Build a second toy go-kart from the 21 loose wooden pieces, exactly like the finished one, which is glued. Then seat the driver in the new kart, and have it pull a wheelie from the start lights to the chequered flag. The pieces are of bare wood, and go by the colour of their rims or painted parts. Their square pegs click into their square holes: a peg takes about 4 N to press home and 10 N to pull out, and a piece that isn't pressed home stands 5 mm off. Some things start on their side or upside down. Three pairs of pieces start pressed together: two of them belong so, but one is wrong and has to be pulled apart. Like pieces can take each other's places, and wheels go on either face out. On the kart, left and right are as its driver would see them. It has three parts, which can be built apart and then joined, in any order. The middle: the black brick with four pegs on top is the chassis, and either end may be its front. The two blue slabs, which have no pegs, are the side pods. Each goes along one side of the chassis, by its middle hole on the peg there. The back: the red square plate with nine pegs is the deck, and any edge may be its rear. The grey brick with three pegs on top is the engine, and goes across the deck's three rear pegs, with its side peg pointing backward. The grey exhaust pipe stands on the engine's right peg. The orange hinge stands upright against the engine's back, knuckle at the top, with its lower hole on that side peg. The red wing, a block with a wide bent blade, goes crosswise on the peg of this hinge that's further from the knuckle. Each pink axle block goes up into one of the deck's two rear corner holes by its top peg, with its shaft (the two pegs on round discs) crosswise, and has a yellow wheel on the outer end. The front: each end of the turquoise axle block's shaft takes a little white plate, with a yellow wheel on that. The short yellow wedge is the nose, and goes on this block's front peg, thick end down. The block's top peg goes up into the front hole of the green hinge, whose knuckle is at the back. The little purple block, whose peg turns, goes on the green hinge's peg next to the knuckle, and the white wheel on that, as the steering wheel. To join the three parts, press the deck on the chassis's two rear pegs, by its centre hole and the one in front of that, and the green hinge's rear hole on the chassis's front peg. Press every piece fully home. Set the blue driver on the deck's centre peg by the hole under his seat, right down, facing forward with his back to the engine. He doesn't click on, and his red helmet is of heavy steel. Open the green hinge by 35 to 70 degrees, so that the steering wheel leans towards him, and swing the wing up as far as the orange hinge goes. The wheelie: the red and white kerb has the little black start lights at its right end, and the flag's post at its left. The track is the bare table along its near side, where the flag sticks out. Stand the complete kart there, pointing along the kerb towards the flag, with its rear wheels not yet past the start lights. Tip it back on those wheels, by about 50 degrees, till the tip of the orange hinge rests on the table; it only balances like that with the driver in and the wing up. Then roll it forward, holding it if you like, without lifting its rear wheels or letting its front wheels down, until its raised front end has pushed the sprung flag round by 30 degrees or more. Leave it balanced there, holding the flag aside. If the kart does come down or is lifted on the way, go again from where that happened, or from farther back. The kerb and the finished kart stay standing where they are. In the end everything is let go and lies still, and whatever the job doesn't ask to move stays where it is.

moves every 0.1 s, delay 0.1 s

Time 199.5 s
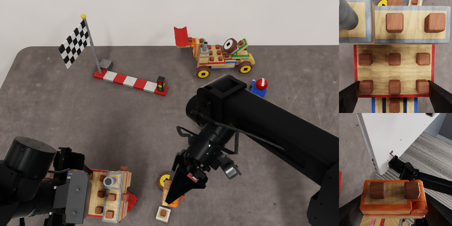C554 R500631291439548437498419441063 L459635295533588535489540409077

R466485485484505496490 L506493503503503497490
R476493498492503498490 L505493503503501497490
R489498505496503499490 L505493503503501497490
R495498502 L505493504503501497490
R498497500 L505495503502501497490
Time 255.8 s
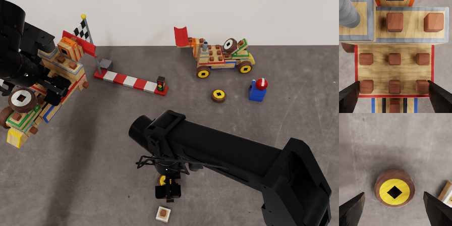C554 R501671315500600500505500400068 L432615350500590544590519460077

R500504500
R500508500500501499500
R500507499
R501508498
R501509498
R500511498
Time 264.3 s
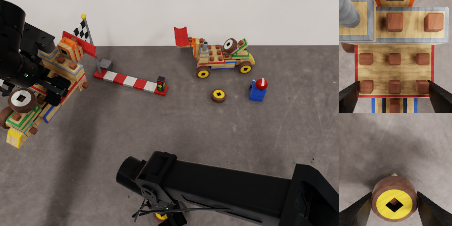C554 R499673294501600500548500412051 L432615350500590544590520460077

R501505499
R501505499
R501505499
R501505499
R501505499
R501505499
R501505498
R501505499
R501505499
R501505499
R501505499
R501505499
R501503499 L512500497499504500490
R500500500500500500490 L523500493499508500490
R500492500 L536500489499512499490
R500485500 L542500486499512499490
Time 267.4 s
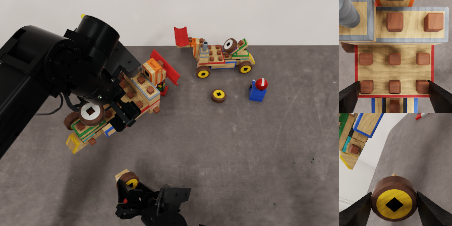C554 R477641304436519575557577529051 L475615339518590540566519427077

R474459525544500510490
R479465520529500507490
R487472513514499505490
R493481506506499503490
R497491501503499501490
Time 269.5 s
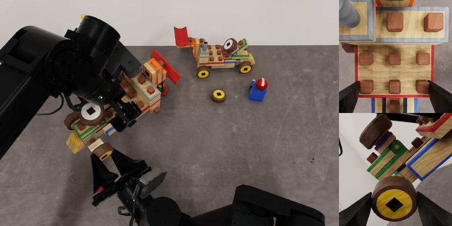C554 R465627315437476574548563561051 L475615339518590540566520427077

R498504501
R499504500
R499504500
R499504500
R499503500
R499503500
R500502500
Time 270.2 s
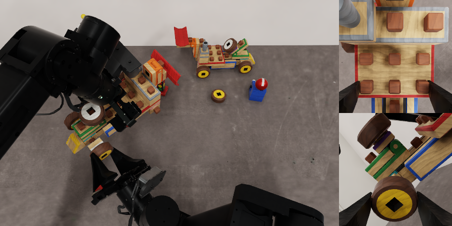C554 R465628316437477574549562561051 L475615339518590540566520427077

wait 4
R500500500
R498500502
R497500504
R498500503
hold
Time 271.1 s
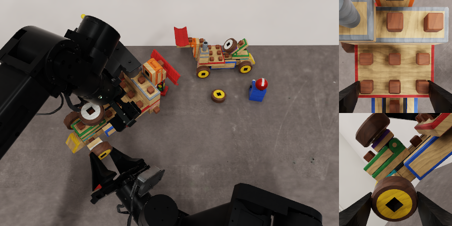C554 R464628316437477574549562561051 L475615339518590541566520427077

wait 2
R501500499
R502500496
R502500497
R501498498
R500497499
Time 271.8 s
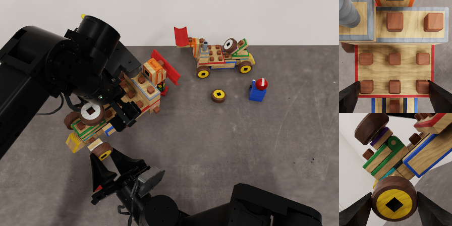C554 R465629316436478574549562561051 L475615339518590541566520427077

R500497500
R499497501
R497497503
R498498503
hold
hold
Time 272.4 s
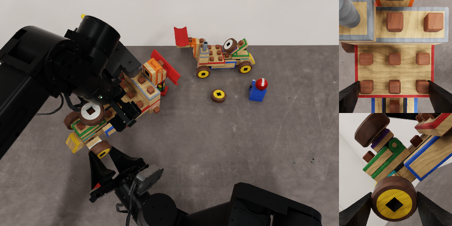C554 R464628317437477574549562561051 L475615339518590541566520427077

hold
R498499502 L501501499499500499490
R497498504 L502501497498500498490
R497498505 L503502496497500498490
R497497506 L505502493496501497490
R499498504 L506502493496501497490
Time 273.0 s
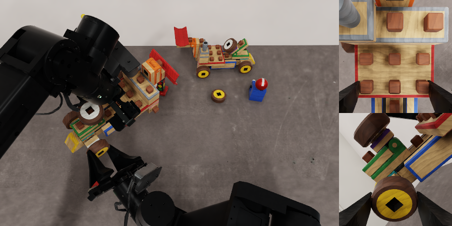C554 R463628318436477574549562561051 L475615339517590541566520428077

R500498503 L507502492496501497490
R501498502 L507502492496501497490
R501498503 L507502492496501497490
R501498502 L507502493496501497490
R501498502 L506502493496501497490
R501499503 L506502493496501497490
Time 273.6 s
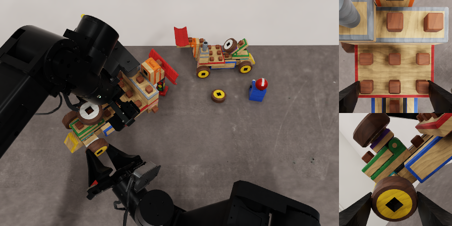C554 R462628318436477573548562562051 L474615339517590541567520428077

R501499502 L505502495497501497490
R501499502 L504502495497501498490
L504502496497501498490
L504502496497501498490
L504502495498501498490
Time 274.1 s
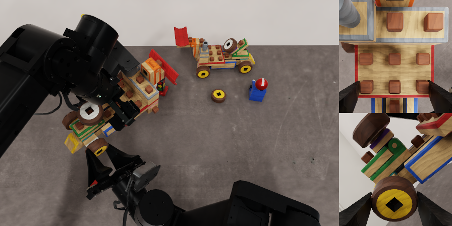C554 R462628318436477573548562562051 L474615339518590540567519428077

L504501495498501498490
L504501496
L504501496
L504501496
L504501496
L504501496
R500499500 L502500498499500499490
R500500500 L500500500500500500490
R500500500500500500519
R500500500500500500519
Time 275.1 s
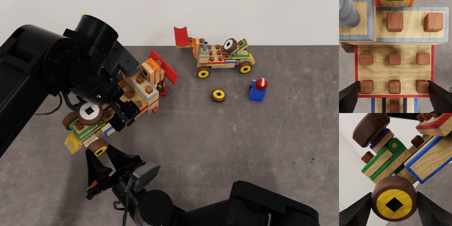C554 R462628318436477573548562561054 L475615338518590539567517428077

R500502500500500499513 L498499503
R498504496 L490497514507498505490
R497504496 L490497513507497505490
R497504496 L490497512506498505490
R498503496 L490498509505498505490
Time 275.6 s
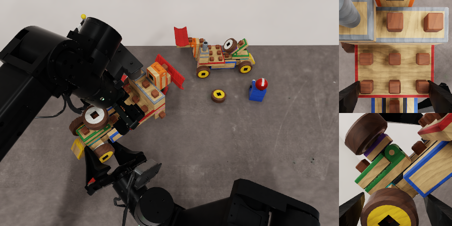C554 R463627320438477575549563561069 L478616336522591536566513426077

R499503497 L493498506503499503490
R500502499 L498498503
R505502493
R510504487
R524506486496502495500
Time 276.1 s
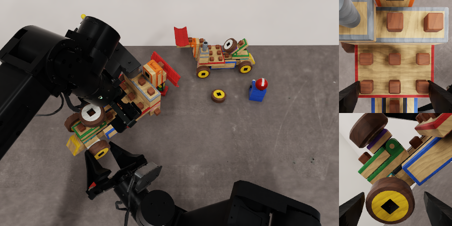C554 R463629318436478574550562561069 L476616338519590538566517427077

R537508490492505490500
R547512510489507486500
R550519527487507483500
R550522538486506481500
R548522538486505482500
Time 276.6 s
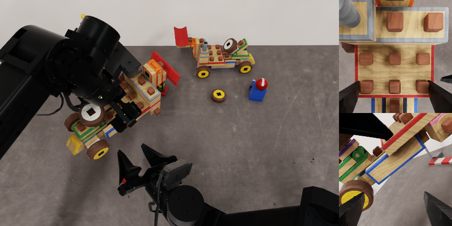C554 R483633321440501580566557549069 L476615338519590539566517427077

R546522538487503483500
R545521539487503483500
R544518540488502484500
R544517540488501484500
R543517541488501484500
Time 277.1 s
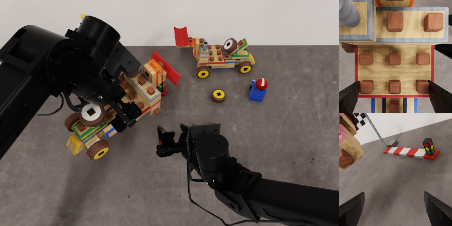C554 R506642342450533580583544534069 L476615338519590539566517427077

R542517541489501484500
R542518541488500484500
R543519542488500484500
R542519542488500484500
R542520542488500484500
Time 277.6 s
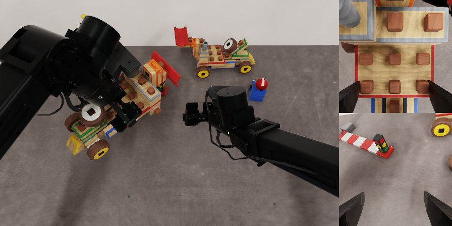C554 R526650364463559572593527525069 L476615338519590539566518427077

R541522541487499484500 L499505489499498499490
R541523541486499484500 L499509479497496498490
R538529539484498483500 L499512467496494497490
R537535538482498482500 L499514462496492496490
R523534522487499486500 L499513466496492496490
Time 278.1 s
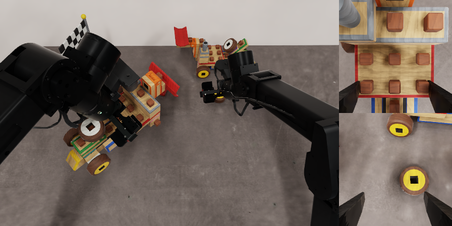C554 R543661386480580557597508524069 L476619329519591537570514430077

R512529507492500492500 L498510474497492496490
R502513503498500497500 L498506487498495498490
R501502505 L499503496499497499490
R501498504 L499502500
R501498504 L499502499
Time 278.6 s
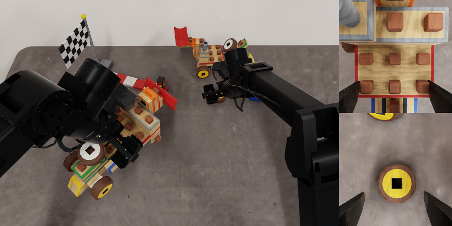C554 R547670389487587548597501525069 L476621320520591536575509435077

R501499504 L498502498
R501498504 L498502498
R501499503 L498502499
hold
hold
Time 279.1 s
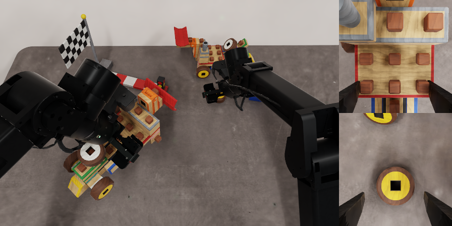C554 R547670390488586549597500524069 L476622320520591536575509435077

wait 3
R500505503
R500510505
R501509503
R501507504
R500505505
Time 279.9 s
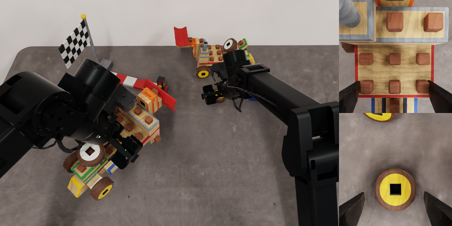C554 R547673391488586549597500524069 L476622320520591536576509435077

R500507505
R500507504
R501504502
R501504502
R500505503
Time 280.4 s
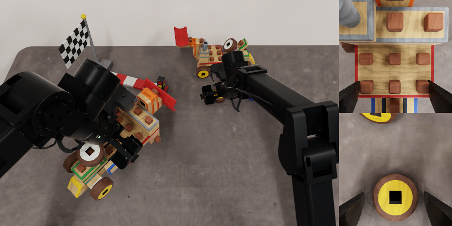C554 R547675393488586549597500524069 L476622320520591535576509435077

R501505502
R501503501
hold
R501500501500500500490
R501501500499500500490
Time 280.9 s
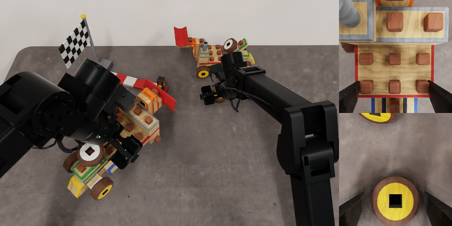C554 R546677394488586549597500524069 L476622320520591535576509435077

R501501500499500500494
hold
hold
hold
R500500500500500500479
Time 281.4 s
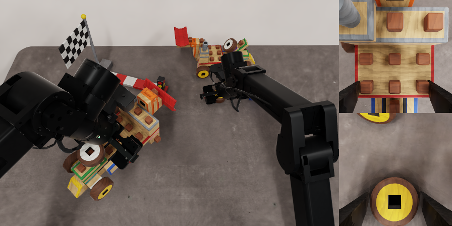C554 R547677394488586549597500524060 L476622320520591535576509435077

R500500500500500500479
R500500500500500500488
R500500500500500500488
R500500500500500500488
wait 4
R500492500
R500484500
R498470495503490500490
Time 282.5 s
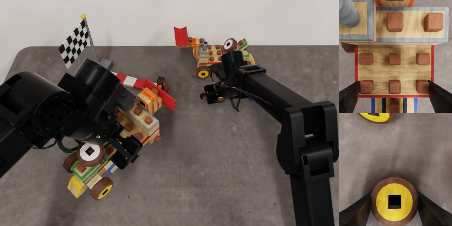C554 R547676394488587548597500524051 L476622320520591535576509435077

R495459489506479500490
R486457474512465500490
R479462459516455499490
R472468452521453499490
R471469452525454500490
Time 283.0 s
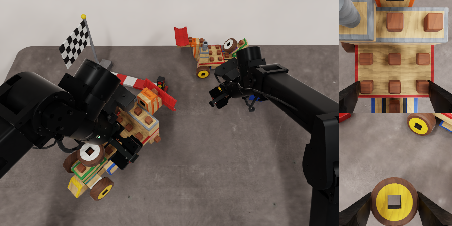C554 R543660381466580549577494563051 L476622320520591535576509435077

R471470452528458500490
R471471450530460500490
R470472449532463500490
R468472448534464501490
R467473448536466501490
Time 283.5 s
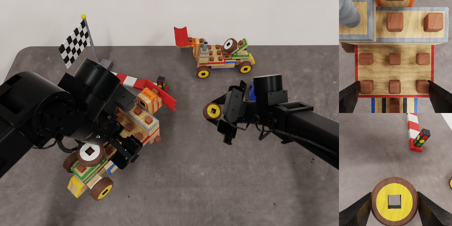C554 R532649356434558547527460588051 L476622320520591535576509435077

R467473447538468502490
R466473447541470503490
R466473447543472504490
R465473448548474506490
R463473449551476507490
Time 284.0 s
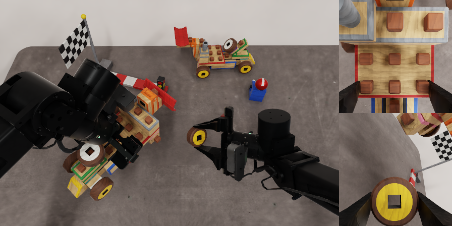C554 R518640330411528536495416553051 L476622320520591535576509435077

R462474464553481509490
R461475479553484511490
R472481495534492508490
R483483503516497505490
R493490505505499502490
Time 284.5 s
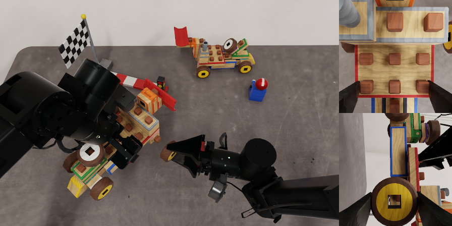C554 R502633318402497520501400490051 L476622320520591535576509435077

R498498501
R499500498
R499500498
R500500498
R500499498
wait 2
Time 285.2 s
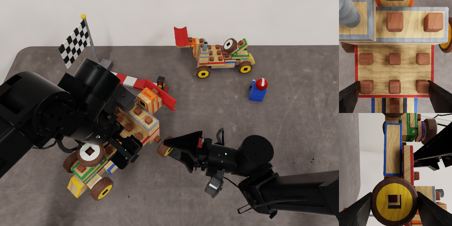C554 R500630320402494519503401485051 L476622320520591535576509435077

hold
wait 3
R498501502499501500490
R495501504
R495501505499502499490
R497500506
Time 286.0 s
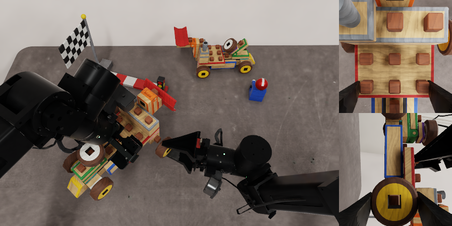C554 R499631320402495519503401487051 L476622320520591535576509435077

R497500506
R498499504
R499500503
R500500502
R500500502
R500500502
R500499502
hold
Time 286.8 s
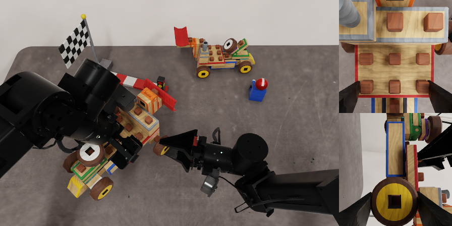C554 R498631321402496520502401488051 L476622320520591535576509435077

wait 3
R500499501
R500498502499500500490
R499498504
R497499504
R498501503
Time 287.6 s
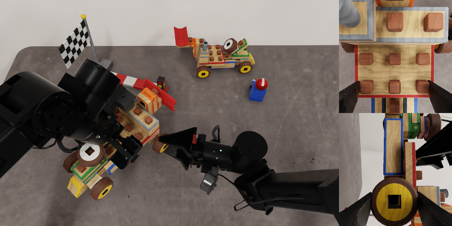C554 R498630322402495520502401487051 L475622320520591536576509435077

R499501501
L502500499
L502500499
hold
hold
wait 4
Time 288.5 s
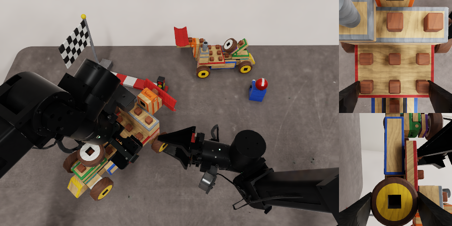C554 R497631323402496520502401488051 L476622320520591535576509435077

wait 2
R499500503 L500500499500501500490
R497499505501499500490 L502500497499501499490
R497500505 L503500497
R497499505502500501490 L505501494498503498490
R496498506 L508501492497504497490
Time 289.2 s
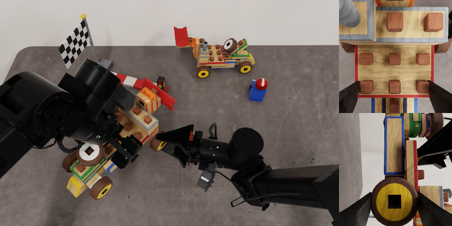C554 R496631324402496519502401488051 L475622320519591536576510436077

R497498505 L508501492496504497490
R498498504 L509501492496504496490
R499498503 L509501491496504496490
R500498503 L509501491496504496490
R500498503 L509501492496504496490
R500498503 L509501492496504496490
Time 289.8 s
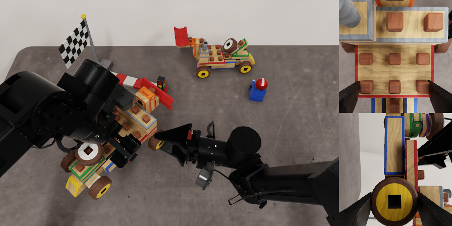C554 R495631324402495518503401487051 L474622321518591537577510437077

R500498503 L508501492497504497490
R500499503 L508501493497504497490
R500499503 L506501494498503498490
R500499502 L506501494498503498490
R501499502 L506501495498503498490
R501499503 L506501495498503498490
R500499502 L505501495498503498490
R501499502 L505501495498503498490
R501500502 L505501495498503498490
R500500502 L505501495498503498490
R500499502 L505501495498503498490
R501499502 L506501495498503498490
R501500502 L505501495498503498490
R500500501500500500490 L503500498499501499490
R500500500 L500500500500500500490
R500500500500500500519
